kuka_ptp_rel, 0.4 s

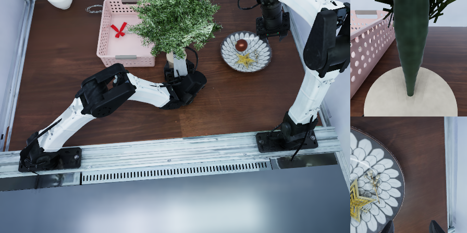R joints 11 108 91 -78 21 23, 338 -393 125, -1 -36 -93, -18 -92 35, 36. L joints -69 148 94 21 -70 -31, 345 -52 26, 98 7 -18, 7 -100 0, 67. Camera -231 -8 843, 39 -2 -92, -8 -100 -1

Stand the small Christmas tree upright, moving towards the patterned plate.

R: GRIP(36.1)
L: PTP_REL {A1 -0.02, A2 0.16, A3 0.16, A4 0.18, A5 -0.07, A6 0.17}
L: GRIP(52.3)
